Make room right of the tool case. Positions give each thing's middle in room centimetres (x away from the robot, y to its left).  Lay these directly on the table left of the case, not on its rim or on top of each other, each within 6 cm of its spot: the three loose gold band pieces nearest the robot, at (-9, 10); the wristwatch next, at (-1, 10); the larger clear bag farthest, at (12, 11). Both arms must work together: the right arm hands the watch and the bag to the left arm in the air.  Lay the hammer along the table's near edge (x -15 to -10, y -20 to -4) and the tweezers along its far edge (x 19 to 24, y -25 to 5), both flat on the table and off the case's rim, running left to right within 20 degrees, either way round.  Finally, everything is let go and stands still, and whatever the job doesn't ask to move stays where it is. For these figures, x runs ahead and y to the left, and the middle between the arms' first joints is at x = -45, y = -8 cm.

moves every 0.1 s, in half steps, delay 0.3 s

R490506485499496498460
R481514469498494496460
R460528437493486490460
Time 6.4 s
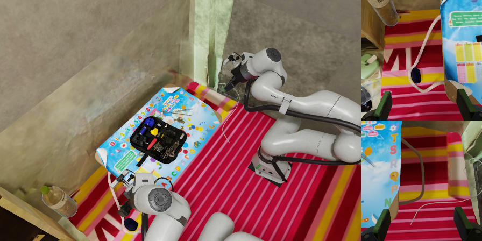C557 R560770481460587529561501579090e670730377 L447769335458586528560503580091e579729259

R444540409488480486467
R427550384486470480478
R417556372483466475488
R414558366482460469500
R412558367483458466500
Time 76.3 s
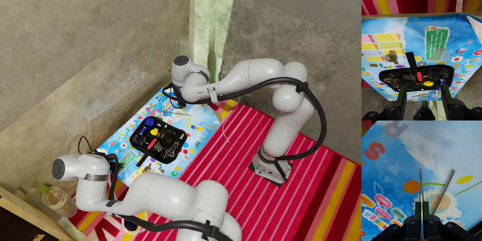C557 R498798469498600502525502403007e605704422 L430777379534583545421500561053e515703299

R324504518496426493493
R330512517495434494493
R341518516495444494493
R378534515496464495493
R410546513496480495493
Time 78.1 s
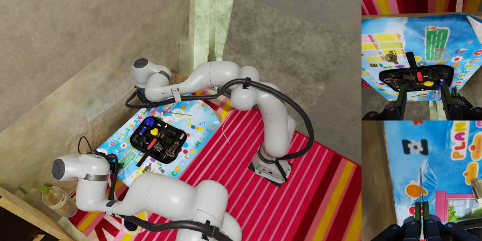C557 R455807472500600500580500440007e569724438 L430777379534583545421500561053e515703299

hold
hold
R504502498
R504502498
R504498498
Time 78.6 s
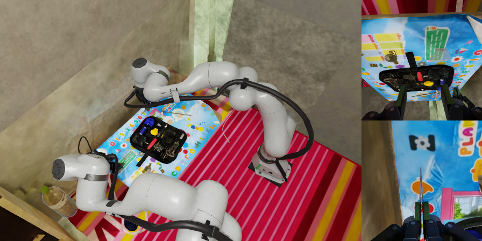C557 R453807472499600500580500440007e568726439 L430777379534583545421500561053e515703299

R504492498
R504492498500500500514
R504492498500500500513
R505472497500500500512
R506454499
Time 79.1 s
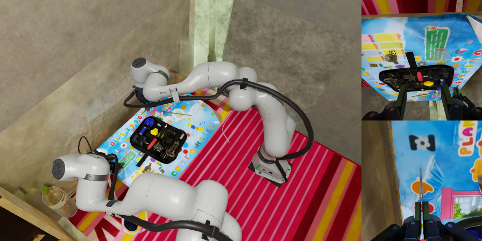C557 R453807472500600500580500440007e568726439 L430777379534583545421500561053e515703299

R513438496500478500500
R522426494501456502500
R537432489501426502509
R553438485501406502509
R564450486501392502507
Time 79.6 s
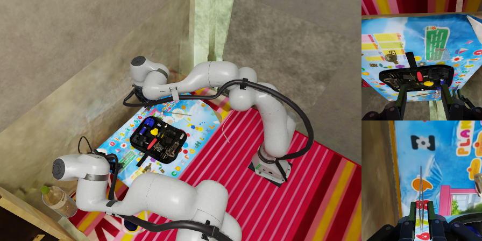C557 R453804472501600500583499444020e568726439 L430777379534583545421500561053e515703299

R575462485502386499500
R582472484502382499500
R582480482503380501500
R582484482504380503500
R581486483504380503500
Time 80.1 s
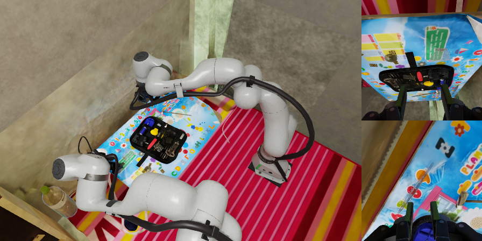C557 R459796470500600498599500510029e574721438 L430777379534583545421500561053e515703299

R580488481504380505500
R582490480503380505500
R583492479503386505500
R587494477503390505500
R581504478501420506500
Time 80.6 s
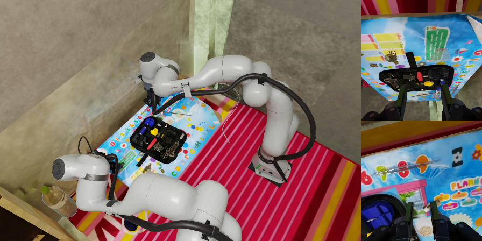C557 R468796467502600498569500573029e581715436 L430777379534583545421500561053e515703299

R576514478502446508500
R559512484502472508500
R546506489504488507500
R532496493503496505500
R523492493503498505500
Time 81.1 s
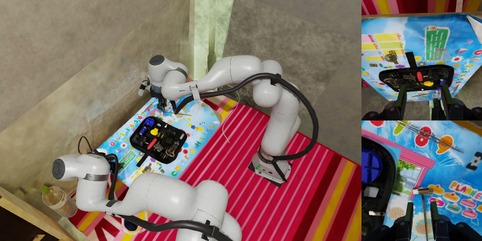C557 R478797464503600499519501598029e589710432 L430777379534583545421500561053e515703299

R518490496501500506500
R518490496501500506500
R518490496
R518494496
R512498497
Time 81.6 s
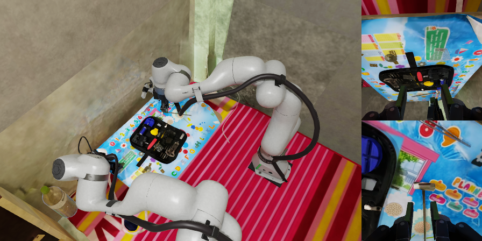C557 R480799464502600499515501599029e592709430 L430777379534583545421500561053e515703299

R505502497
hold
R496504500
R494502501
R494500501
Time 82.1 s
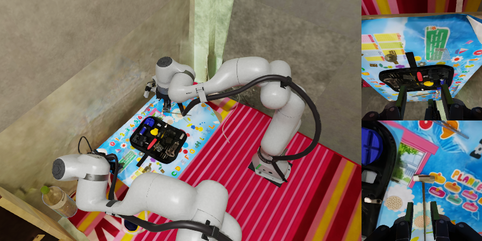C557 R483797463500600500515500599029e595707428 L430777379534583545421500561053e515703299

R494500501
R494500501
R494500501
R494500501
R494500501
R494500501
R494500501
R494500501
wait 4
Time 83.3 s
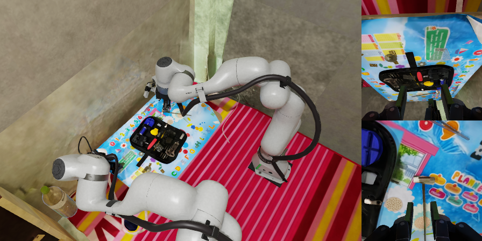C557 R482798463500600499515501599029e595707428 L430777379534583545421500561053e515703299

R504500498
R504500500
R510516502
R515532504
R516544505502502499500
R514554506
R511548508
R511542508
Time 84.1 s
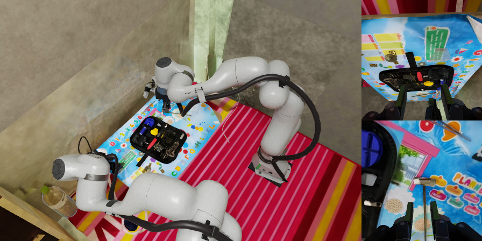C557 R482799463501600499515501599029e594707429 L430777379534583545421500561053e515703299

R509530509
R509522509
R509516509
R509510509
R508508512
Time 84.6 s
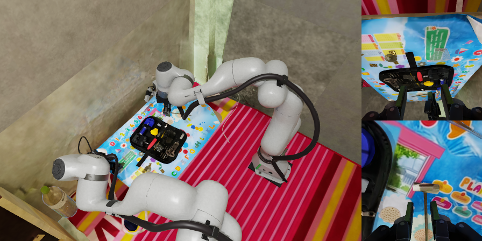C557 R483806463501600498515502599029e593708430 L430777379534583545421500561053e515703299

R508508512
R508508512
R509506509
R509504505
R510504502
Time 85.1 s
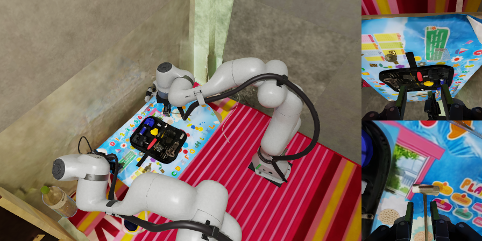C557 R483807463501600498515502599029e593708430 L430777379534583545421500561053e515703299

R510504502
R509504500
R506504499
R506504499
R505504497
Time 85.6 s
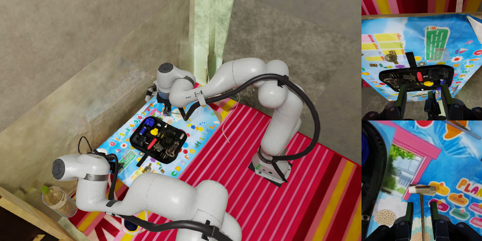C557 R483807464500600500515500599029e594708429 L430777379534583545421500561053e515703299

R505504497499502498471
R504504498499502498471
R503504496499502498474
R501502493497500499484
R500498491497500499494
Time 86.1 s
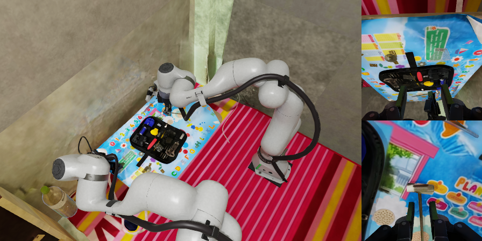C557 R484807465500600501516499599015e594708429 L430777379534583545421500561053e515703299

R500498491497500499495
R500498491497500499495
R500498491
R500480491
R500460491
R505424478497496499495
R507390465498490501495
R518386429498470501495
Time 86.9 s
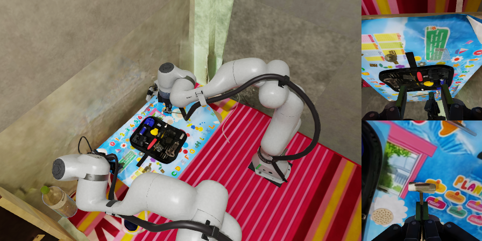C557 R484807465500600501516499599005e595707429 L430777379534583545421500561053e515703299

R532398393496450502495
R545430369496434502495
R554458360496424502495
R561478361497418499495
R564486366497414499495
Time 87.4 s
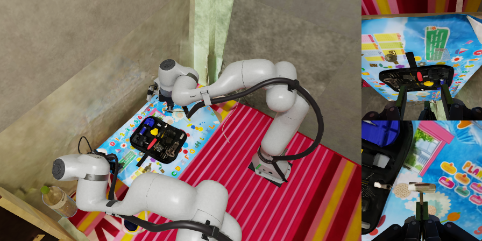C557 R488793453500600501498499600005e602704421 L430777379534583545421500561053e515703299

R564486366498414501495
R562484367496414502495
R563486364497416504495
R562486363497418504495
R555508372497432504495
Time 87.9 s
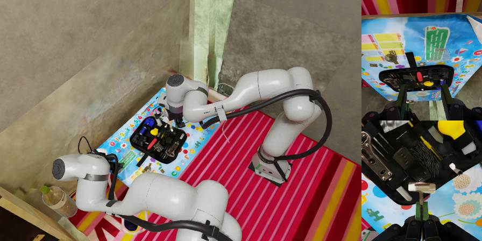C557 R497792430502600501454500589004e613702411 L430777379534583545421500561053e515703299

R548528385497444504495
R531546422497462504495
R511558454497478504495
R498550479495486504495
R489540487495490504495
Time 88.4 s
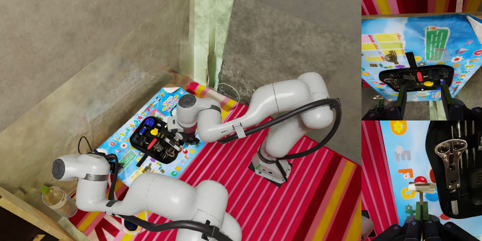C557 R509795407502600501422501563004e624703404 L430777379534583545421500561053e515703299

R482526486494492505495
R478518482494494505495
R477510480494494505495
R479506479493494504495
R479500479495494503495
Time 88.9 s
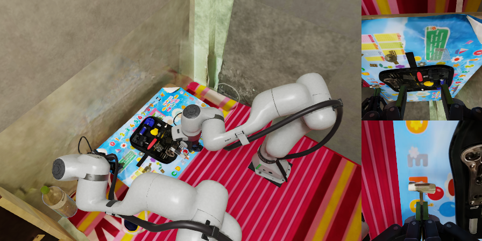C557 R512805405502600503419500559004e626703403 L430777379534583545421500561053e515703299

R479496479495494503495
R479494479495494503495
R479494479495494503495
R477494480495494503495
R480494483495494503495
R483494488495496503495
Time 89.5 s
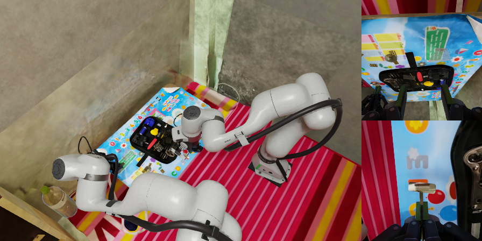C557 R512807405502600502419500559004e625703403 L430777379534583545421500561053e515703299

R487494495
R488494499
R492494502
R494496501
R498496501
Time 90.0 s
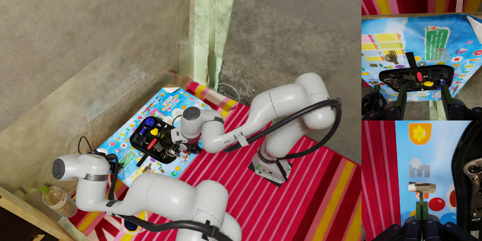C557 R510807402500600500418500557004e624703403 L430777379534583545421500561053e515703299

hold
hold
hold
hold
hold
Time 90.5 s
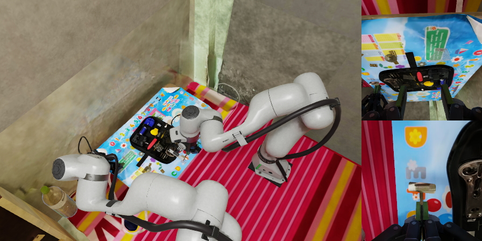C557 R509807402500600499418500557004e624703403 L430777379534583545421500561053e515703299

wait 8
R503498501
R503494501
R501494502502500499514
R500494500502500499513
R500474500500500500512
R498454501
R503410505
R508374507
R536350527
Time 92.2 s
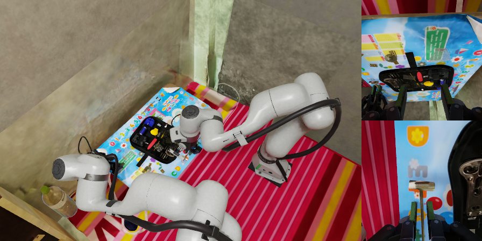C557 R509805402500600500417500556018e625703403 L430777379534583545421500561053e515703299

R561344543
R574376551
R574410551
R552454533
R529484517
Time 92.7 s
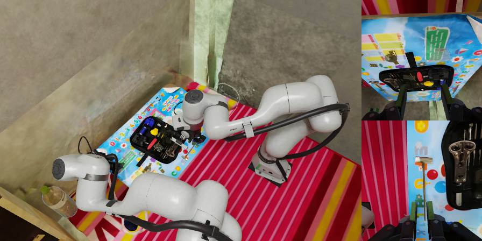C557 R514782406501600500418501557017e633704400 L430777379534583545421500561053e515703299

R510506506
R502514504
R500516504
R497512504
R496506502
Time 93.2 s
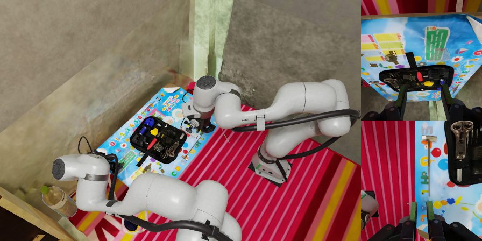C557 R522772411500600500418500557017e642707398 L430777379534583545421500561053e515703299

R493502499
R490500498
R493500499
R496502500
hold
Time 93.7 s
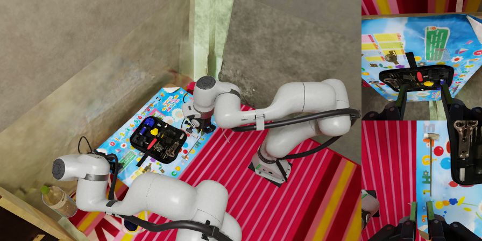C557 R523773411500600499417501556017e642706398 L430777379534583545421500561053e515703299

hold
hold
hold
hold
hold
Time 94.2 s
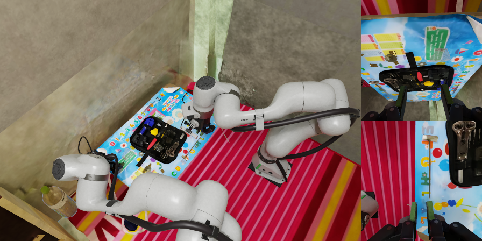C557 R522774411500600499417500556017e642706398 L430777379534583545421500561053e515703299

hold
hold
hold
hold
hold
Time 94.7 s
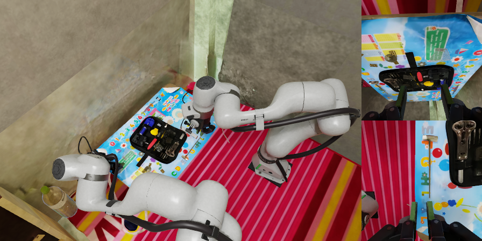C557 R522774411500600499417500556017e642706399 L430777379534583545421500561053e515703299

hold
hold
hold
hold
hold
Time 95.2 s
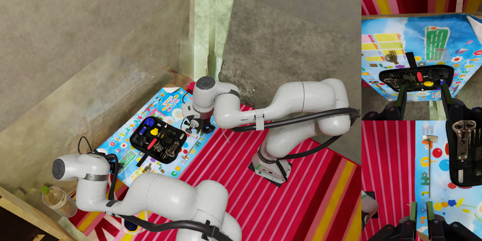C557 R522774411500600499417500556017e642706399 L430777379534583545421500561053e515703299

done
